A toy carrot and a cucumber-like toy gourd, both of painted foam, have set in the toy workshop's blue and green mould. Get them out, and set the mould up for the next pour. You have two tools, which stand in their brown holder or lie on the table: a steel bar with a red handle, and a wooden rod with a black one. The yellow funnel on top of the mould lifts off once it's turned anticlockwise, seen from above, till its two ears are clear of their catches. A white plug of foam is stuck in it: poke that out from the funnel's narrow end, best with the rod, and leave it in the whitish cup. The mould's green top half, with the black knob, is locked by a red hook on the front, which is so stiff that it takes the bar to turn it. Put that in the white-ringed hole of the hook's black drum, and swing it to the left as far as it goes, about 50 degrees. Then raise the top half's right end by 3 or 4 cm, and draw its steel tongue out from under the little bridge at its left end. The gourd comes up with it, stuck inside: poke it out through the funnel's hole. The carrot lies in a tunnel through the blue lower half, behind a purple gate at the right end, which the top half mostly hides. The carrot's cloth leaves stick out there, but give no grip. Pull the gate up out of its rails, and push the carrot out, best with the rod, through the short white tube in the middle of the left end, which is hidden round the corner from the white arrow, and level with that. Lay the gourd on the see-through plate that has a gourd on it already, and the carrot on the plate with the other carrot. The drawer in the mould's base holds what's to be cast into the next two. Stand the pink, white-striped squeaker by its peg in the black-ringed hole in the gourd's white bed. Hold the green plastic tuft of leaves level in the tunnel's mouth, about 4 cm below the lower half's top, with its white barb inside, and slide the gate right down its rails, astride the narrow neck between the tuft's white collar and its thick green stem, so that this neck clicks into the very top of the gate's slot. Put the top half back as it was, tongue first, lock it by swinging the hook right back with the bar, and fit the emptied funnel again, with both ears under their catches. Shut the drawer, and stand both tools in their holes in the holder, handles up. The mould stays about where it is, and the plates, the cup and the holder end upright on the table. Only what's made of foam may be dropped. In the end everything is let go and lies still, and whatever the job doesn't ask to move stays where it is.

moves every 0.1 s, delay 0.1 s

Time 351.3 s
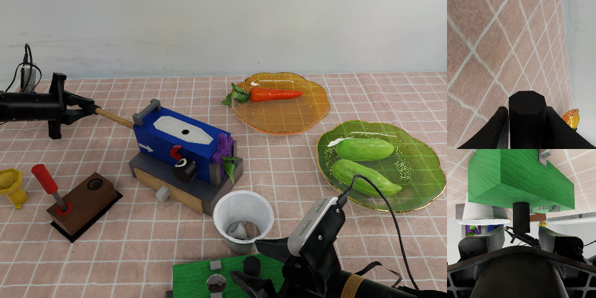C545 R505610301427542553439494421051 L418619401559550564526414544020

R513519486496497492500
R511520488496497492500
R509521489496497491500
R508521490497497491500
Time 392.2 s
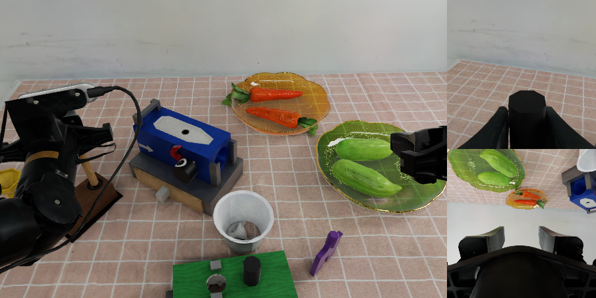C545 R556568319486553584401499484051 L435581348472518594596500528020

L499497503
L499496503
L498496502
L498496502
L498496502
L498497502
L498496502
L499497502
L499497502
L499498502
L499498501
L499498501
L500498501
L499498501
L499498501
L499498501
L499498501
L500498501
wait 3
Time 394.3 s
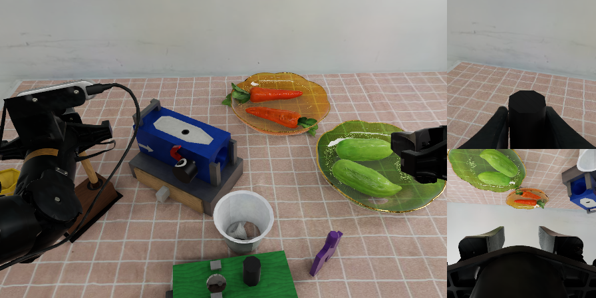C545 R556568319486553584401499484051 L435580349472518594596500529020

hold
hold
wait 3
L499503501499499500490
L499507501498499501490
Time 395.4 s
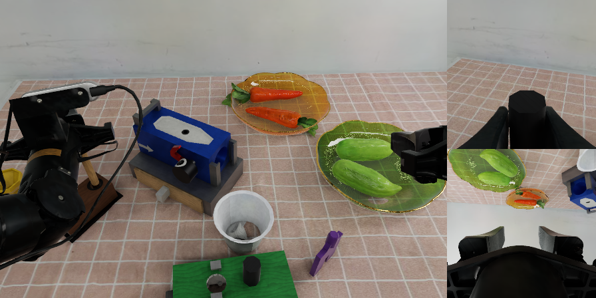C545 R556568319486553584401499484051 L435582349472520594596501529020

L500514501497500502490
L500514501497500502490
L500516500498500501490
L499518498500500500490
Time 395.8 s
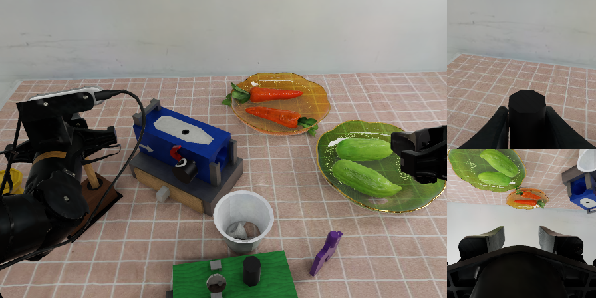C545 R556568319486553584401499484051 L435585350471522593596503529020

L498518497502500499490
L498516496
L498513497502500499490
L498512497503500499490
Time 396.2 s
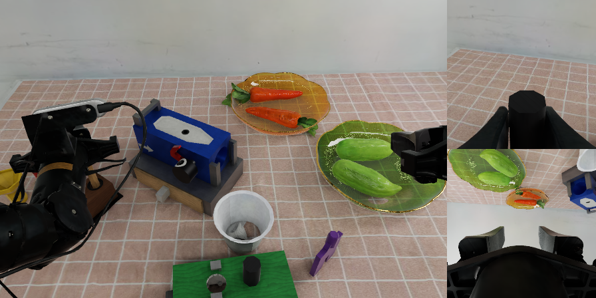C545 R556568319486553584401499484051 L435589349472521594596501529020

L498512497
L499511497503500499490
L499508497
L499505498
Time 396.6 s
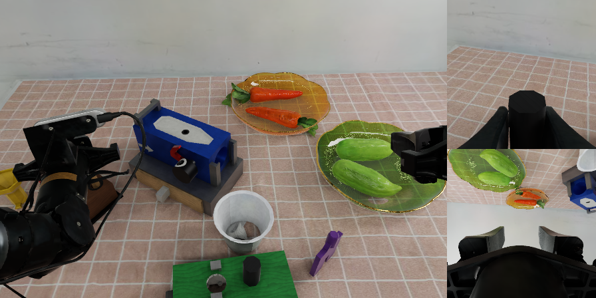C545 R556568319486553584401499484051 L434592349472519594596499529020

L500504499
L500504499
L500504499
L500504499
L500504499
L500504499
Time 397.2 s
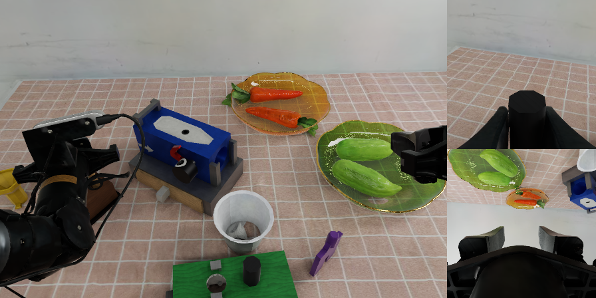C545 R556568319486553584401499484051 L434592348472518594596499529020

L500504499
L500504499
L500503499
L501503500
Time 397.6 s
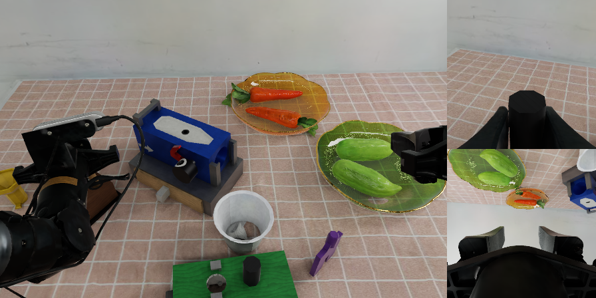C545 R556568319486553584401499484051 L434592348472517594596498529020

L501503500
L501503500
L500500500
L499496500
L498497501499499501490
L497497502499498500490
L495497502499497500490
L494496503499497500490
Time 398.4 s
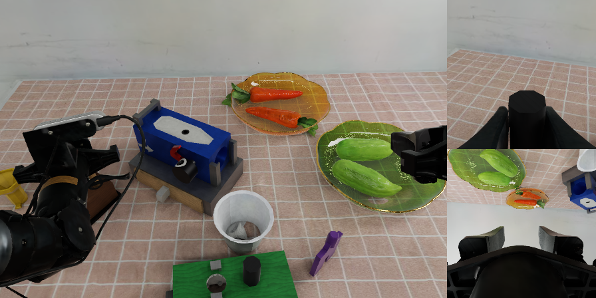C545 R556568319486553584401499484051 L434592349471517594596499529020

L493496503500496500490
L492496503500496500490
L493496503500496500490
L494496502500497501490
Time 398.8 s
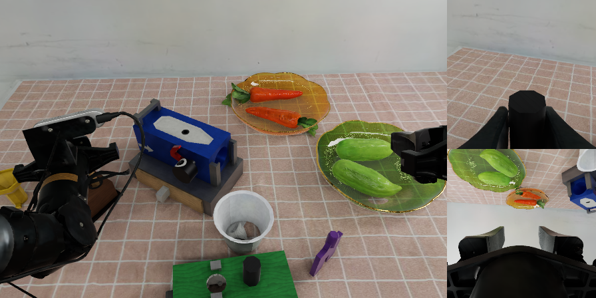C545 R556568319486553584401499484051 L433592349470518594595499531020

L495496501
L495496501
L495496501
L495496501
L495496501
L495496501
L496496501
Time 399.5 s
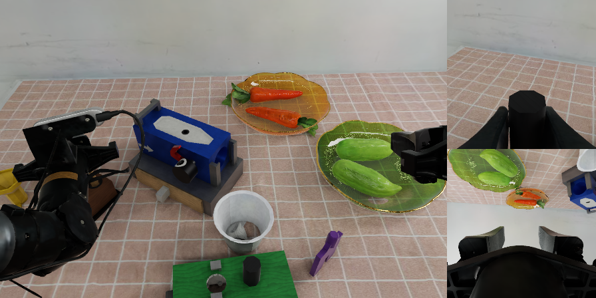C545 R556568319486553584401499484051 L433592349469518593595499532020

L497497500
L498497500
L498497500
L498497500
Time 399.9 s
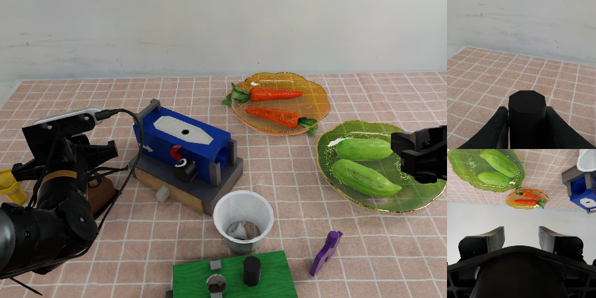C545 R556568319486553584401499484051 L432592350468519593594499533020

L498497500
L498497500
L498497500
L499497500
L499498500
L499498500
L499498500
L499498499
L499498499
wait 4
L500498500501500500514
L500498500501500500512
L500498500501500500509
L502500499
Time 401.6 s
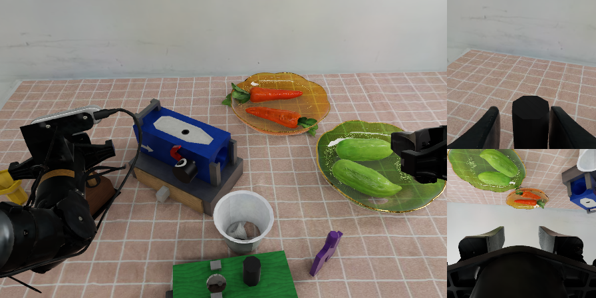C545 R556568319486553584401499484051 L431592350466518592594501534031

L503501499
L504501500
L507491491
L511480483
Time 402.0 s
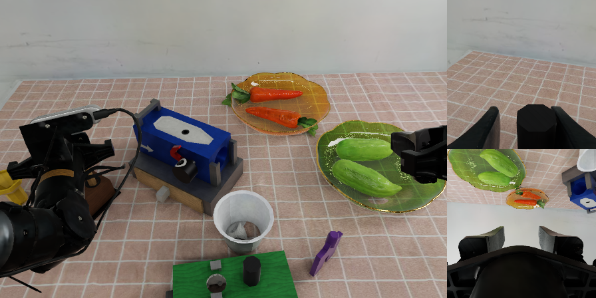C545 R556568319486553584401499484051 L431591350466517592594501534031

L519480478498504497509
L527487477494509496509
L536502482491515495500
L542513486489520494500
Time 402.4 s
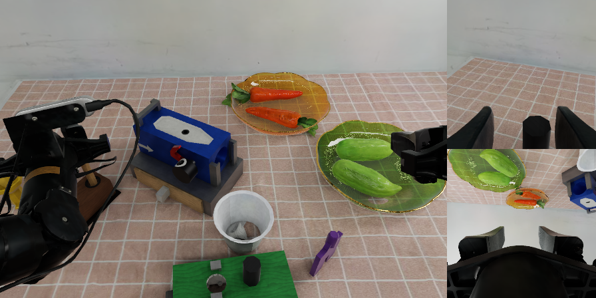C545 R556568319486553584401499484051 L434583343468518593595501532039

L545520489487522494500
L547521490487524494500
L548521491487524496500
L548521492487524497500
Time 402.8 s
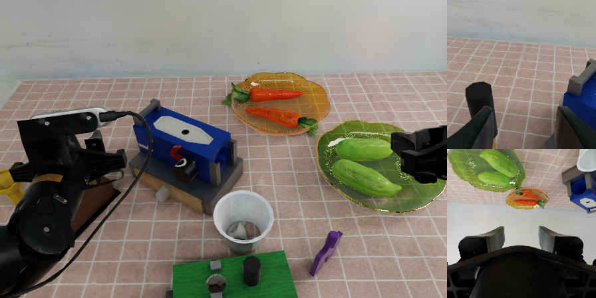C545 R556568319486553584401499484051 L445587340488531595599499513039

L544521493486523497500
L543520494485522498500
L538519494484520498500
L535521494484519500500
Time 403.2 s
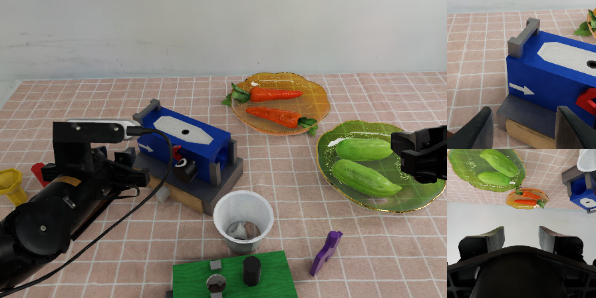C545 R556568319486553584401499484051 L457593339510544589599499489039

L529525493482518502500
L525528492481517503500
L521528491480516504500
L518527490479516505500
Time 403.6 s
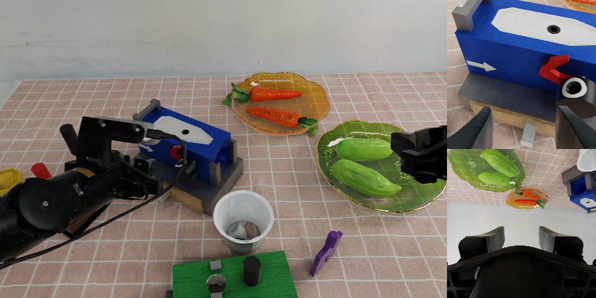C545 R556568319486553584401499484051 L464600338523559577596498472039

L514526491479514506500
L510526492478512507500
L506526496478510509500
L503525498478509509500
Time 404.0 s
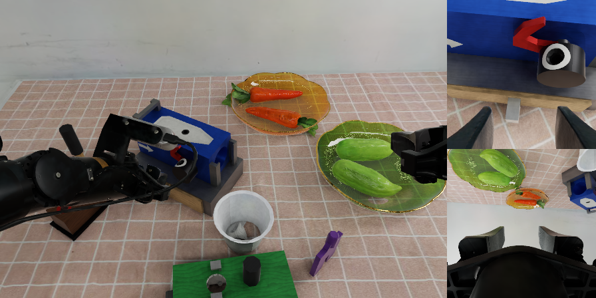C545 R556568319486553584401499484051 L468607337529575559591499458039

L499523501478507510500
L496521501480505510500
L495517500484503509500
L496516499488501507500
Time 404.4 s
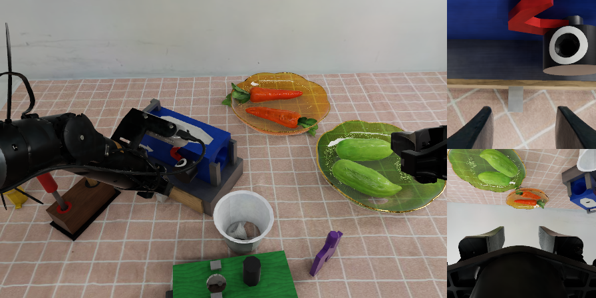C545 R556568319486553584401499484051 L467613340524588541587500450039

L498514498491500504500
L499513498492499503500
L499512498493499503500
L500511498494499503500
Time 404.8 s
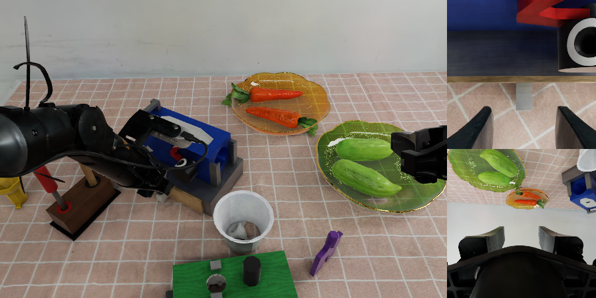C545 R556568319486553584401499484051 L466616341520592535586501449039

L500511498494499503500
L500509497494499502500
L501507496495499501500
L501505495496499500500
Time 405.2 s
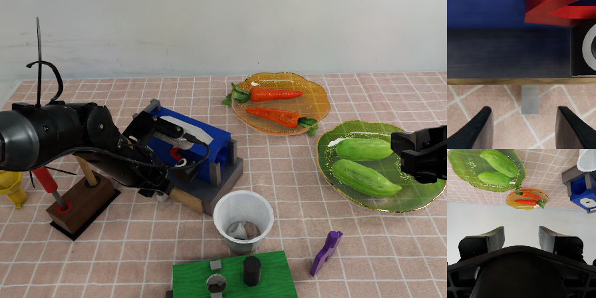C545 R556568319486553584401499484051 L465619342518593532586502448039

L501504495496499500500
L502504494496499500500
L503503494496499500500
L503503494497499500500
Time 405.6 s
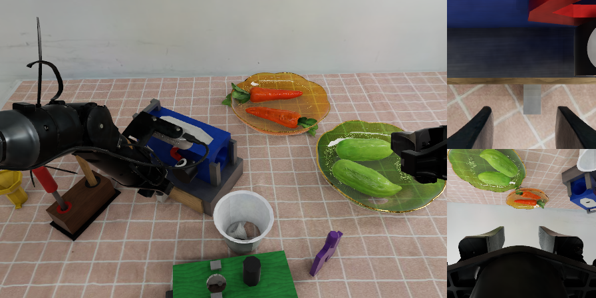C545 R556568319486553584401499484051 L465619342517593532586502449039

L503503494497500500500
L503504494497500500500
L503503494497499500500
L503503494497499500500
L503503494497499500500
L503504494496499500500
L503503494497499500500
L504511497496499500500
L505518499496499500500
L505517499497499500500
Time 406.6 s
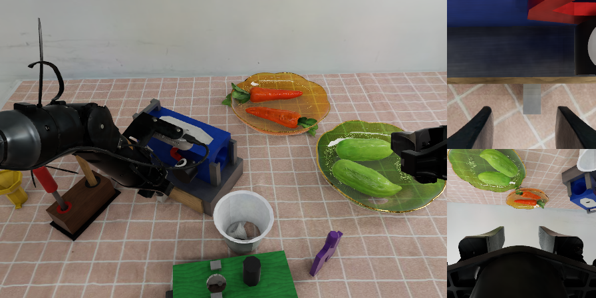C545 R556568319486553584401499484051 L465620342517594531586501448039

L507515501
L507515501
L507516499497499499500
L506512498497499499500
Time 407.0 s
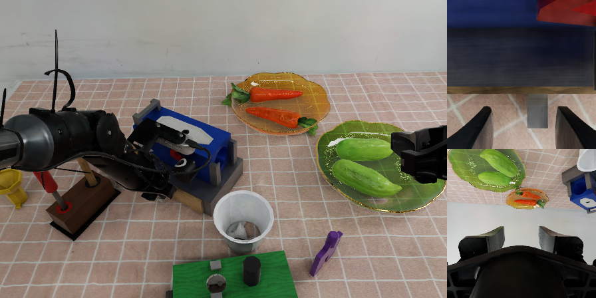C545 R556568319486553584401499484051 L465624344517594531586502449039

L506511497
L506510498
L507511498
L507512498
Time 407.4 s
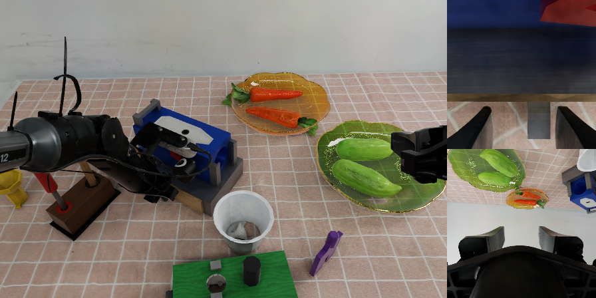C545 R556568319486553584401499484051 L465627345517594531586501449039

L507512498
L507509497
L507506496
L506504495
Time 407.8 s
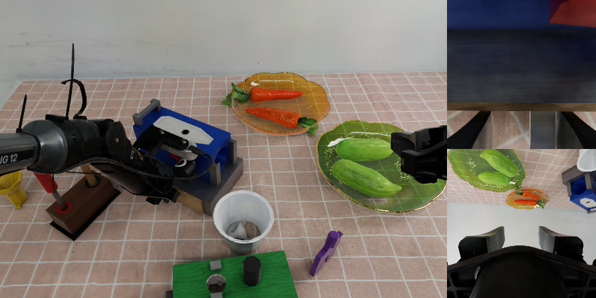C545 R556568319486553584401499484051 L466629346517594530586501449039

L506504495
L507504495
L507504495
L506504495
L506504495
L506504495
L506504495
L506504495
L506503495
L505502496
L503501497
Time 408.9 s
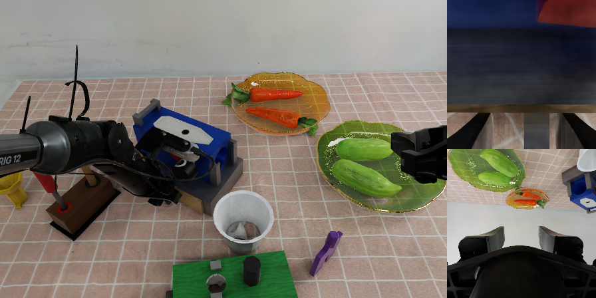C545 R556568319486553584401499484051 L466630345517594530586501449039

L502501497
L502501498
L502501498
L502501498
L502501498
L501501498
L501501498
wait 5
L500500499500500500460
L500500499500500500460
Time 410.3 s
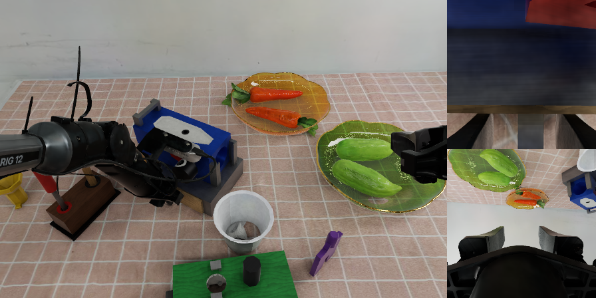C545 R556568319486553584401499484051 L467630345517594529586500449031

L500500499500500500476
L499500500500500501487
L499500500500499501487
L499500500500499500487
hold
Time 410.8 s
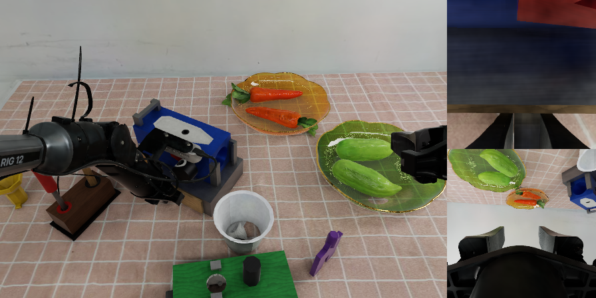C545 R556568319486553584401499484051 L467630345517594529586500449014

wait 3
L493500491
L488501483
L484501476
L483501474
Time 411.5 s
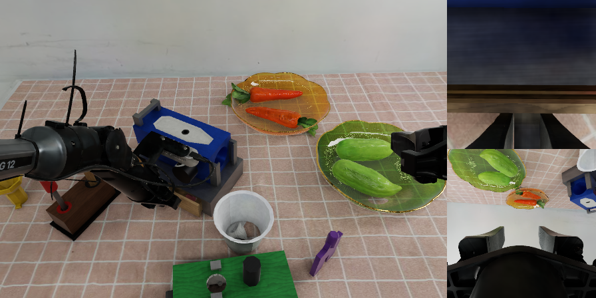C545 R556568319486553584401499484051 L466630341517594529586500449014

L488501482
L489501484
L489501484
L488501483
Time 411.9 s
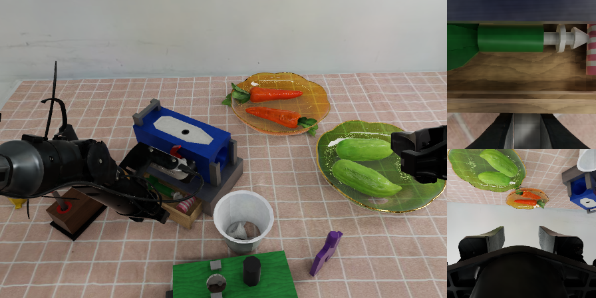C545 R556568319486553584401499484051 L462630335517594529586500449014

L491501488
L493501490
L493501491
L493501490
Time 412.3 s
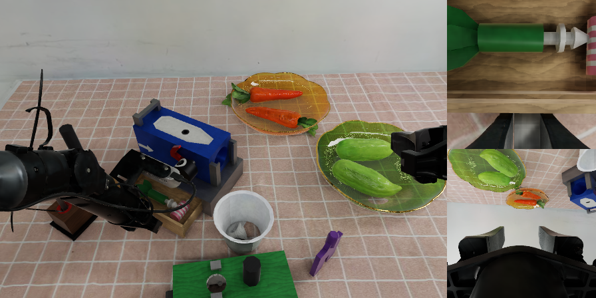C545 R556568319486553584401499484051 L460630331517594529586500449014

L493501490
L493501491
L493501491
L494501492
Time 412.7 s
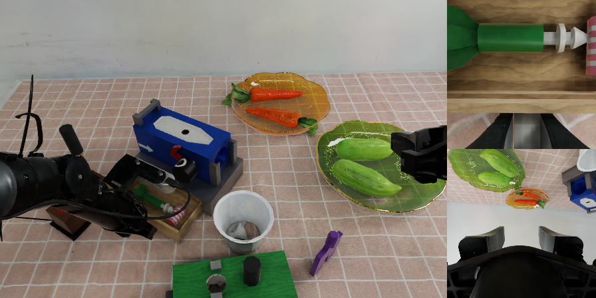C545 R556568319486553584401499484051 L458630329517594529586500449014

L496501494
L497501497
L498501498
L498501498
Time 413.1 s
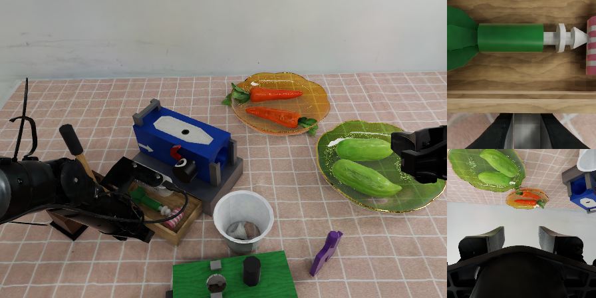C545 R556568319486553584401499484051 L457630328517594529586500449014

L498501498
L498501498
L498501498
L498500498
L498500499
L499500499
hold
L499501499499500501523
L499501499499500501523
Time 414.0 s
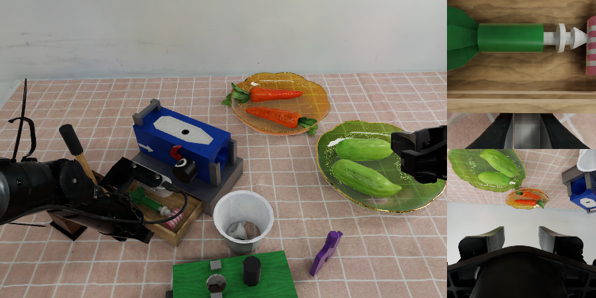C545 R556568319486553584401499484051 L457630327517594530586500449016

L499500499499500501516
hold
hold
hold
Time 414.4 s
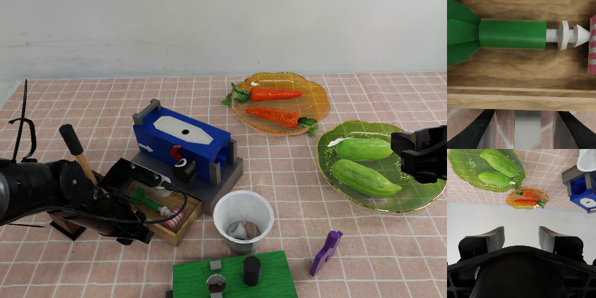C545 R556568319486553584401499484051 L457631327517594529587499452035

hold
L498485498
L497472496
L498465498501505501493
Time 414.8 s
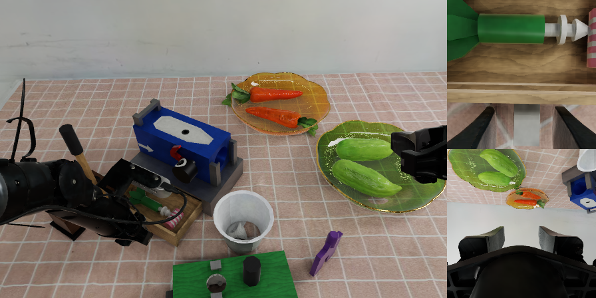C545 R556568319486553584401499484051 L457629326516595528587500450035

L499466501502510503493
L501477505502515504500
L502486508501520506500
L503491509501522506500
